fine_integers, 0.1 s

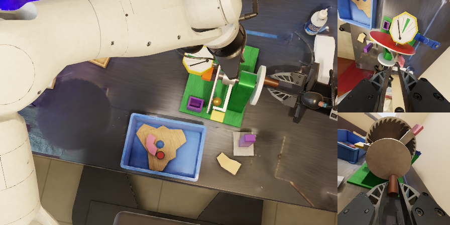R 456 -183 103, 26 91 -32, 87 -7 50, 21. L 441 -83 264, 11 -35 -93, 96 30 0, 21. Camera 107 1 1068, 23 4 -97, 18 -98 0
45608,-18315,10287,-13708,-18001,-15094,2139,44071,-8276,26376,16733,22686,-3142,2079

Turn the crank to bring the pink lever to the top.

45845,-18394,10673,-13715,-17989,-15115,0,44071,-8276,26376,16735,22682,-3132,2162
